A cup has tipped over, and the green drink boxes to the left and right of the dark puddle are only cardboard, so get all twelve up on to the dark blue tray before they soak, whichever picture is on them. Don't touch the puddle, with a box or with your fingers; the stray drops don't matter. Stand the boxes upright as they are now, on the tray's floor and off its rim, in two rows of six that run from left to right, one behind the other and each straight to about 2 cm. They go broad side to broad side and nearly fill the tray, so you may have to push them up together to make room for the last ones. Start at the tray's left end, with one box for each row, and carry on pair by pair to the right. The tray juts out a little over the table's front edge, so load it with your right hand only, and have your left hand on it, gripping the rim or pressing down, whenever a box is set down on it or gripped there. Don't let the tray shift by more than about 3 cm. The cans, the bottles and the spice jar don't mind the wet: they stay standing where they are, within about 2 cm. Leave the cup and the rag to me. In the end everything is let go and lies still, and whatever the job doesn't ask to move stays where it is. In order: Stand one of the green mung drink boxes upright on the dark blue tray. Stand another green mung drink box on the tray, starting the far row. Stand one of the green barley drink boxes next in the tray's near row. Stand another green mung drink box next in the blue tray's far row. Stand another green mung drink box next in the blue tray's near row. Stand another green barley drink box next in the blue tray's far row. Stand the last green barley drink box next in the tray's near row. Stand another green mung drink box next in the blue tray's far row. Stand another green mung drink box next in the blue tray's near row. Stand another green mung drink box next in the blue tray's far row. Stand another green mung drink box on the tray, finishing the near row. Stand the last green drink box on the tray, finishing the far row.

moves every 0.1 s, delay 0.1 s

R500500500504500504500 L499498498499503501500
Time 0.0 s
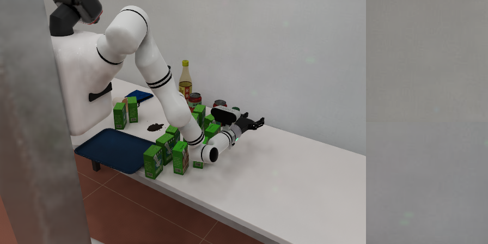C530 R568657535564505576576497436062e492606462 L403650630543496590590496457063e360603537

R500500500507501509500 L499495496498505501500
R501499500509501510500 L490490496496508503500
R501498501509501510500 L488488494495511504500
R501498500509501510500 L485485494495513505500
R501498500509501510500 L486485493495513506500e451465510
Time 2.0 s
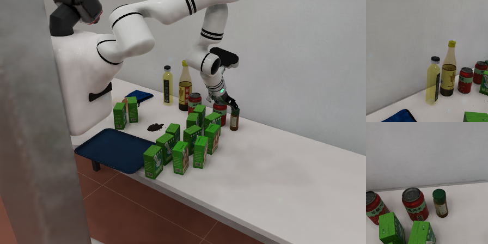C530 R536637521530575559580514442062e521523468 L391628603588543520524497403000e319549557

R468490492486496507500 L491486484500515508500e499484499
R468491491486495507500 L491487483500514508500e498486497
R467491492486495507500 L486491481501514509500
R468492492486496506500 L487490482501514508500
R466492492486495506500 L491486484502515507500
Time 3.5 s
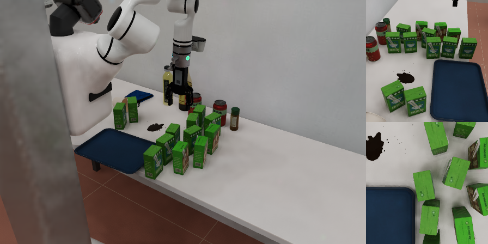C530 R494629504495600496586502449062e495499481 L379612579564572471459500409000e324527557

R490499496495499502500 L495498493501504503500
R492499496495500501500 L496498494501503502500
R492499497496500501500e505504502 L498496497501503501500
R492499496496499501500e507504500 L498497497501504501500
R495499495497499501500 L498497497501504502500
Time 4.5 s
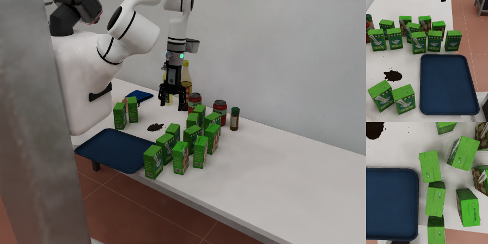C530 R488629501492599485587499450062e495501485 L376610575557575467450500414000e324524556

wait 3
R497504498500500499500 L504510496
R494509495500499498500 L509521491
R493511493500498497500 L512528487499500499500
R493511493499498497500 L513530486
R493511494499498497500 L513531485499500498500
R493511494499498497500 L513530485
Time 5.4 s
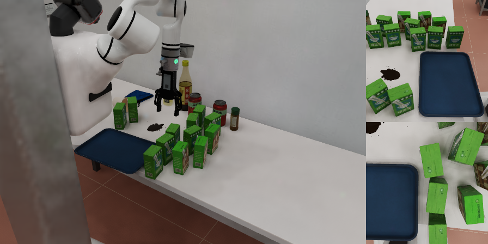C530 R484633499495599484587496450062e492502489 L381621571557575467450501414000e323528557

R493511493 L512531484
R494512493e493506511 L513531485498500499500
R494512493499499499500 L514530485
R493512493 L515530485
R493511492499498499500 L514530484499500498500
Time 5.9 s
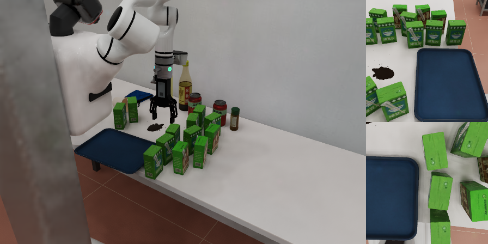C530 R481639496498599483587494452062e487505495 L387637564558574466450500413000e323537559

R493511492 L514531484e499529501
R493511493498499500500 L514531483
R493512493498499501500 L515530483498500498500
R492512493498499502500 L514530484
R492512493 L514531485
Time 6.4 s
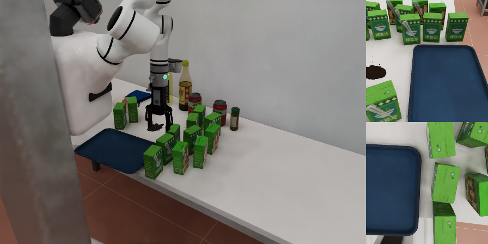C530 R477644493498598481588493453062e484510501 L394652557560572466450500413000e323550560

R492512494498499502500 L515530484
R492512493498499503500 L515530484499500498500
R493511493498499503500 L515530484e507534494
R492511493498499503500 L514531483
R492511495498499503500 L514528484498500499500
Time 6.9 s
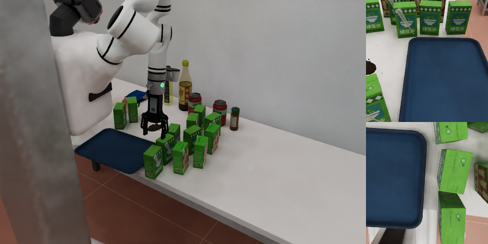C530 R473650489494597478589495454062e485516505 L400667550561571465450501413000e327563560

R494510495498499503500 L512523487
R496508496498499503500 L511518489
R498504497 L507511493
R498503498 L505509494500500499500
R497503498499499501500 L504510495e502513493
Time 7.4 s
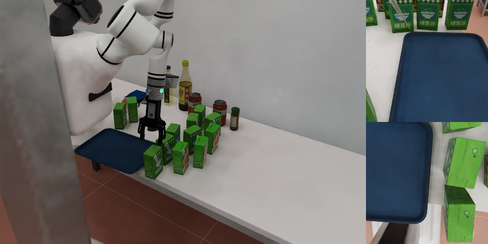C530 R470654487490596475589498455062e488520506 L404676546561570464450500413000e330573558

R497504498 L505510494
R499503498500500502500 L504508494
R499503498e507504499 L504506495
R498502500500500501500 L503507496
R498502500 L503507496499500499500
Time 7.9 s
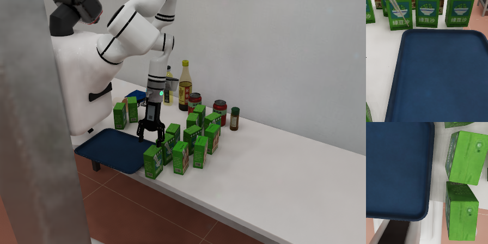C530 R469655486488596474589499455062e490522507 L406680544562570465450500413000e331577556

R499503499499499501500 L503507496
R500502499 L504503497
L503500498
hold
hold
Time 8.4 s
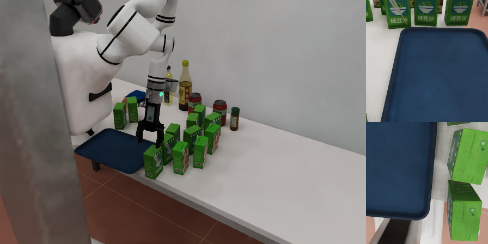C530 R469656486487595473590500456062e491524507 L407682543562570464450500414000e333580555

hold
R504508508 L503504498
R507515516 L504508498
R506524514 L504509497
R504528506 L504509497
R501519500 L504505498
R500513498 L503502499
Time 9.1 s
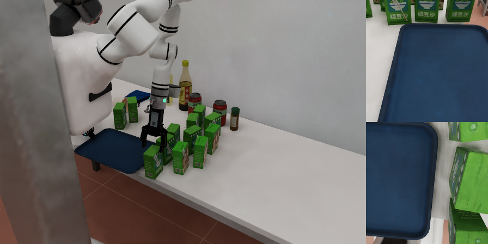C530 R471665491487595473590500456062e492532509 L408686542562569464450500413000e335583554

R500513498 L501502500
R500509499500500500460 L501503500
R500503499500500500460 L501502500
R501500499500500500460 L501502500
R501500500500500500464 L501502500
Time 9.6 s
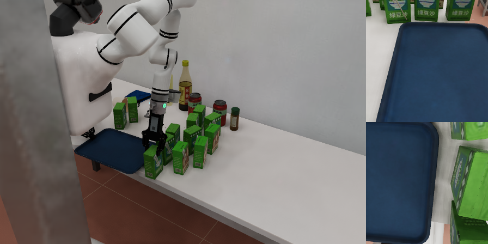C530 R471669491487595473590500456036e492536510 L408687542562569464450500413000e336584554

R501500500500500500466 L501502500
R501500499500500499467 L501502500
R501495499500500499467 L501502500
R501491500 L501503500
R500490501 L501502501
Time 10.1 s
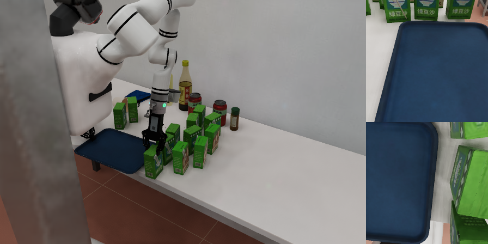C530 R471668491487595473590500456034e492535510 L408688542563569464450500413000e337585553

R500491501
R499491500
R499491501
R499491501
R499491501
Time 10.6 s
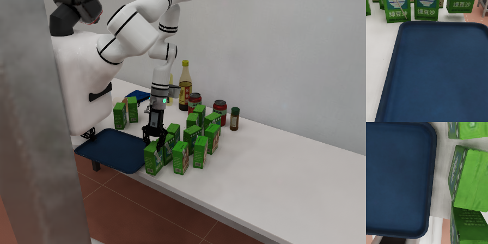C530 R471664491487595473590499456034e492532509 L409688542563569464450500413000e337585553

R499494501
R499497501
hold
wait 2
R488499506 L499501500
R478500512
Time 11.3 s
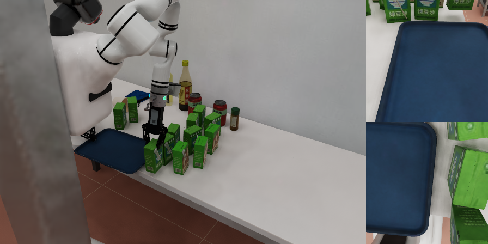C530 R471662491487595473590499456034e491530509 L409688542563569464450500413000e337585553

R471501518
R471501517
R469500517
R469500517
R469501517e482506506
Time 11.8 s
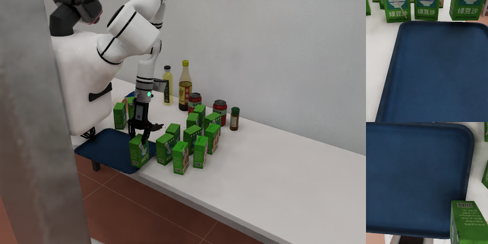C530 R456662500487595473589500455035e481531513 L409689542563569464450500413000e337585553

R470501517e484507505
R472501517500499500490
R470501517
R468501517500501500490
R469501516
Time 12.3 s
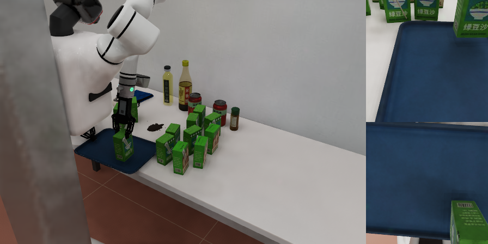C530 R441662509487595473589500454035e471534516 L409689542563569464450500413000e337585553

R469501517501500501490
R469501517501501502490e490512503
R469500517501501502490e492514502
R471501517501501502490
R470502516501501503490
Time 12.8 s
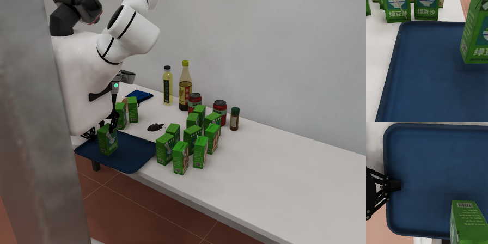C530 R425661518484595475588503453034e464539517 L409689542563569464450500413000e337585553

R468502516501502503490
R480501509
R483501508
R482502509500501501490
R478502512e492513500
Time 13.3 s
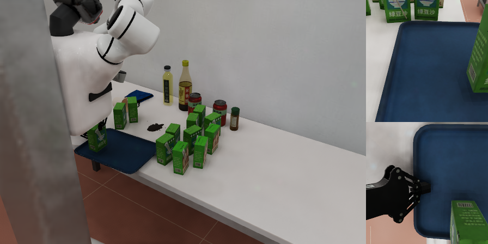C530 R414662525480595477587506451034e458544517 L409689542563569464450500413000e337585553

R489502504
R493506503
R494509503
R492509503
R493507501
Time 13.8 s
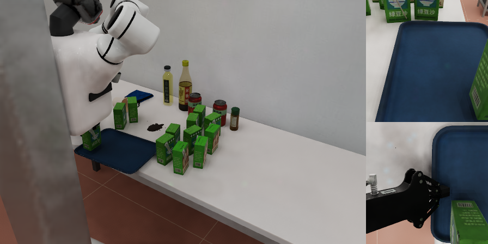C530 R408664528479595478586507450035e455550517 L409689542563569464450500413000e337585553

R494506501
R494506502
R494506501
R494505501
R497503499500500501514
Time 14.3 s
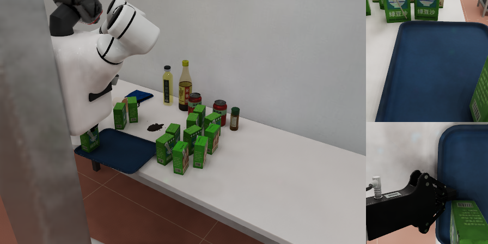C530 R406667529479595477586507450035e452554516 L409689542563569464450500413000e337585553

R499501499500500501510
R500500500501501501508
hold
hold
R501501501
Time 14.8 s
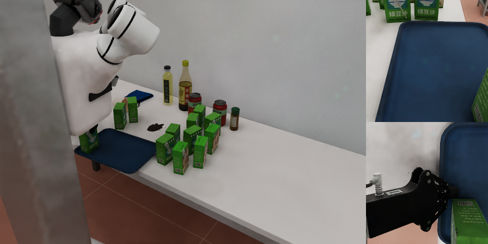C530 R405667529478595478586508450044e452554516 L409689542563569464450500413000e337585553

R501501501
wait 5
R501492500
R501484500
R499477502
R498474502
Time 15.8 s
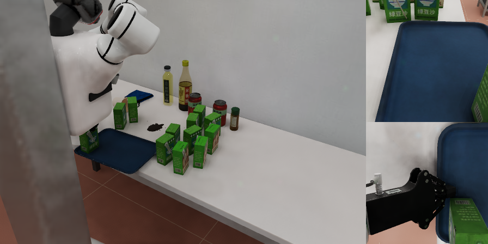C530 R406664529479595478586508450044e454550517 L409689542563569464450500413000e337585553

R509478497500500499512
R521483494501501498512
R529491492502501498509
R531495494503501498500
R531497492503502498500
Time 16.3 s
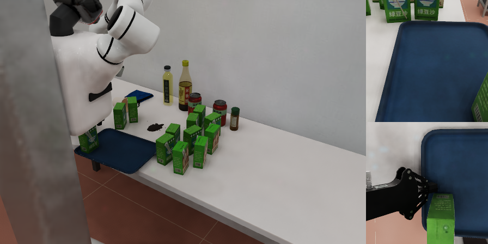C530 R415657525481596479586506449055e460539517 L409689542563569464450500413000e337585553

R531498492503502498500
R531498492502502499500
R531498492502502499500
R531498491502501498500
R530498491502501498500
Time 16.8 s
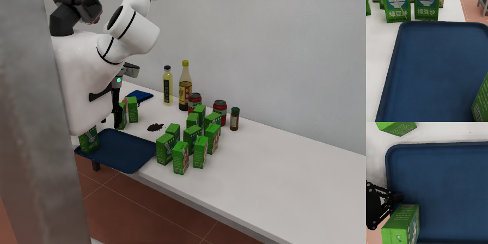C530 R431656520484597483585504447055e469531515 L409689542563569464450500413000e337585553

R530498491503502498500
R531498491503502498500
R530498491502501498500
R530498492502501498500
R531498491502502498500
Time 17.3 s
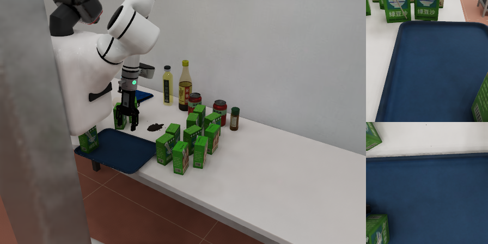C530 R448656515489598487584502445055e476525512 L409689542563569464450500413000e337585553

R530498491502502498500
R530499491502501498500
R530499491503501499500
R528499491502501499500
R523498493502501499500
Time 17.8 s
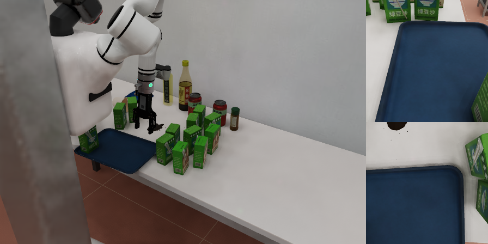C530 R464656509492599490582501443055e482521509 L409689542563569464450500413000e337585553

R518499496
R510499498501501499500
R508500499
R508499498
R509500497
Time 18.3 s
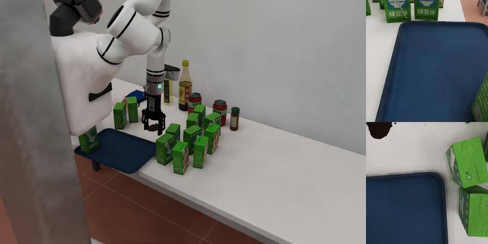C530 R471655507494599491582500442055e486520507 L409689542563569464450500413000e337585553

R507500498501500499500
R507500499
R506499499
R506499499
R506500498501501500500
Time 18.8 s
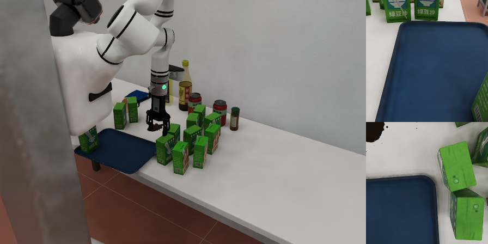C530 R475655505495600492582500442055e488520506 L409689542563569464450500413000e337585553

R503500500
hold
R499500502
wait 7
R505508507
R510517514
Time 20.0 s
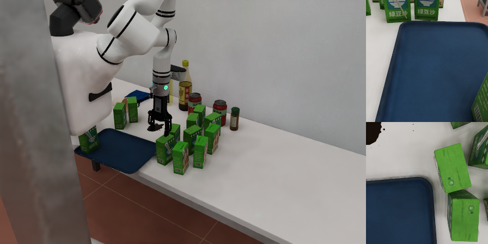C530 R477656506495600493581500441055e489520506 L409689542563569464450500413000e337585553

R511526513
R508528507
R504520501
R502516499
R501515499
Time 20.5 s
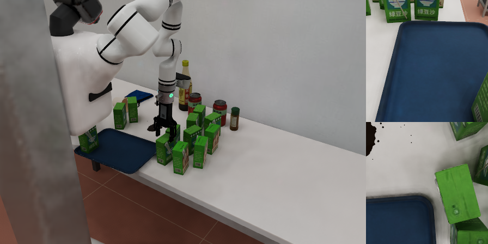C530 R481666511495600494581500441055e493530508 L409689542563569464450500413000e337585553

R500510498499499500460
R500503498499499500460
R501500498500500500460
R501500499500500500465
R501500499500500499466
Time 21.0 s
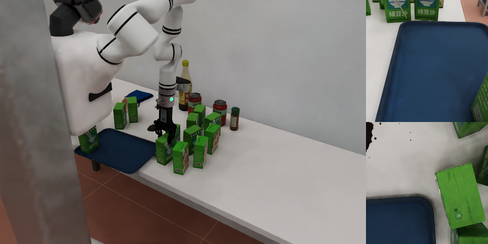C530 R481669511494600493581501442034e493533509 L409689542563569464450500413000e337585553

R501499499499500499467
R500495499500500500467
R500492500
R500484501
R500478502
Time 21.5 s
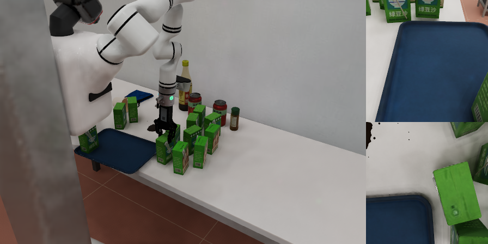C530 R481667511495600493581500441034e493532508 L409689542563569464450500413000e337585553

R500484502
R501494502
hold
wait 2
R488500504
R478500508
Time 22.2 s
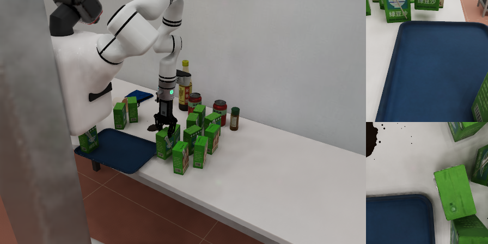C530 R481662511495600493581500441034e493527507 L409689542563569464450500413000e337585553

R469500513500498500490
R469500515
R468500516500498500490
R470500515500498499490
R470501517500497499490
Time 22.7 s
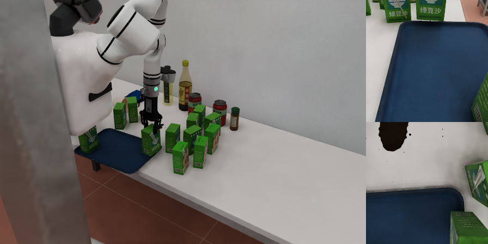C530 R466662518495600493582500442034e482528512 L409689542563569464450500413000e337585553

R470501518500497500490
R471501519500498500490
R472501518499498499490
R471501519500497500490
R471501519
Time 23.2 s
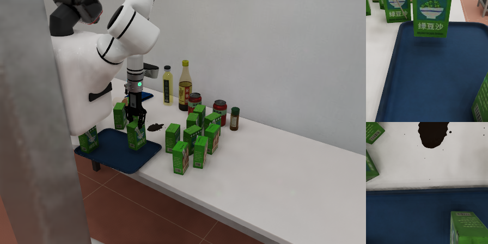C530 R451662527495600493584500446034e472531515 L409689542563569464450500413000e337585553

R472501519501498501490
R471501519502498502490
R471501518502498503490
R471501519502498504490
R471501520502498504490
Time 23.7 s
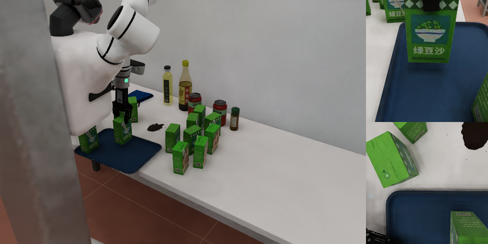C530 R437662537492600495586505449034e465536516 L409689542563569464450500413000e337585553

R471501519502499504490
R482501509
R485502508501500502490
R484503510501500502490
R480503513501500503490
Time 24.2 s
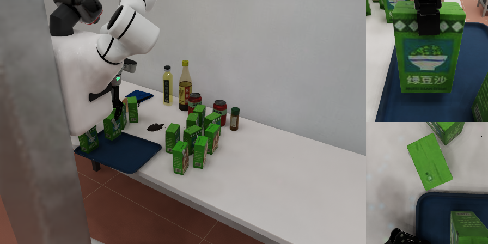C530 R426662545487599498586511450035e461541517 L409689542563569464450500413000e337585553

R489503505
R493506502
R493508502
R492508503
R493508502
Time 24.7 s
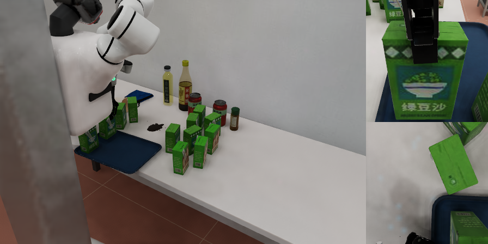C530 R421664548485599499586512451035e458546517 L409689542563569464450500413000e337585553

R494507501
R494506501
R494506501
R495505502
R498503500500500501514
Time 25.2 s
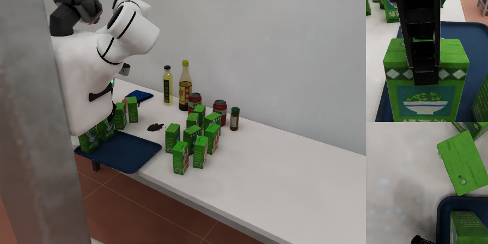C530 R419667550485599499586512451035e456550517 L409689542563569464450500413000e337585553

R500501499500500500510
R500500500500501500508
hold
hold
hold
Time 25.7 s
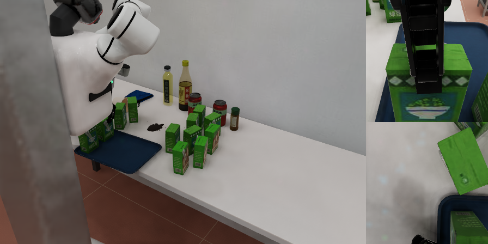C530 R419668549485599499586513450043e456550517 L409689542563569464450500413000e337585553

R500493500
R500485500
R500477502
R500474502
R510478494500499500512
R519483486499499500512
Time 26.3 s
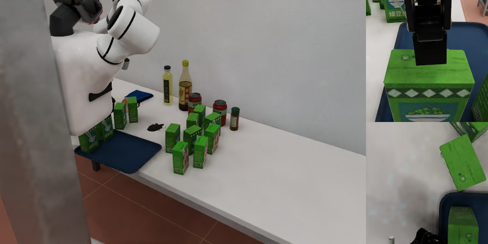C530 R419659549485599499586513450045e458543517 L409689542563569464450500413000e337585553

R528490481498499499508
R530495482499499499500
R531499480498498500500
R529499479
R530499480498499500500
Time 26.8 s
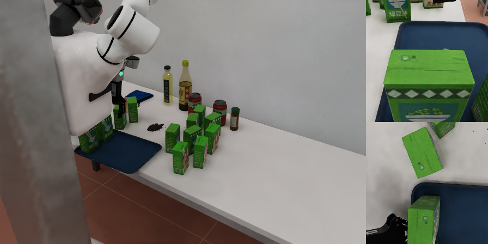C530 R432656538485599495588511453055e468534516 L409689542563569464450500413000e337585553

R530499479498498499500
R530499480498499499500
R529499478498499500500
R529499479498499500500
R530499479498499499500
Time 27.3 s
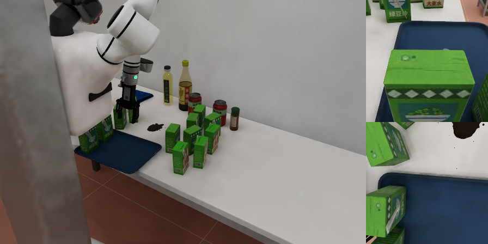C530 R446656527486599490589508455055e479529513 L409689542563569464450500413000e337585553

R530499479498499499500
R529500478498499500500
R529500478498499500500
R529500478498499500500
R529499479498499500500
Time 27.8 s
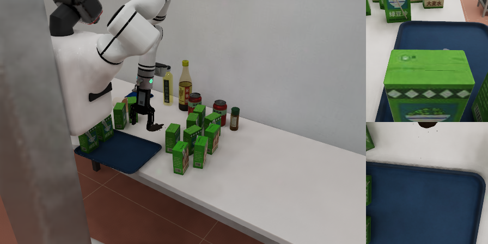C530 R461656516488598486590505458055e489526509 L409689542563569464450500413000e337585553

R530499478498499499500
R530500478498499499500
R529500478498499500500
R529500478498499500500
R530499476498499499500
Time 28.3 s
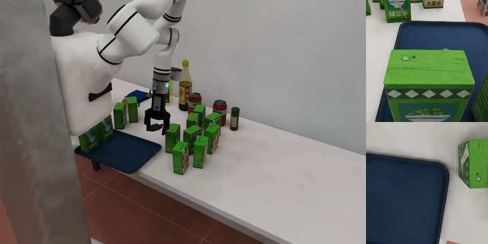C530 R475656505489598483592503460055e499525503 L409689542563569464450500413000e337585553

R518499485
R515500488499500500500
R516500487499499500500
R519500484
R511500490
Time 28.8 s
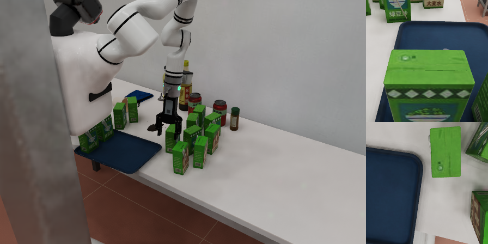C530 R485655498490598480592502462055e505524497 L409689542563569464450500413000e337585553

R509500492499500499500
R509500492
R510500492498499500500
R508500493
R506500495
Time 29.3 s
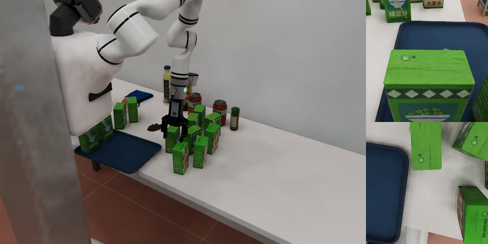C530 R490655494491597478593500462055e508524494 L409689542563569464450500413000e337585553

R506500495
R507500494
R507500493
R504500495
R502500497
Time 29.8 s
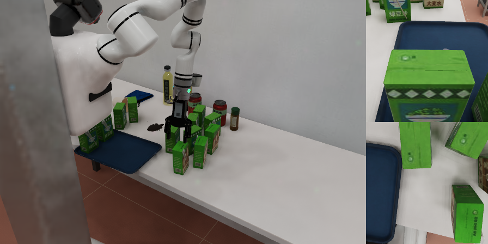C530 R492655492491597478593500462055e510525492 L409689542563569464450500413000e337585553

hold
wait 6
R503509507
R506517515
R504525515
R502527508
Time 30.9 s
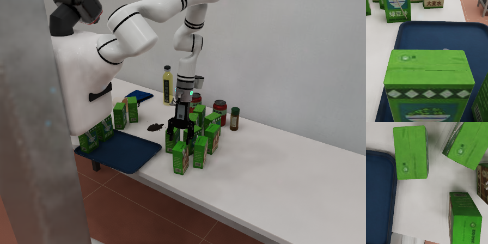C530 R495660495491597479593500462055e511529493 L409689542563569464450500413000e337585553

R499520503
R497514503
R497513502
R498509501500499500460
R499504500500499500460
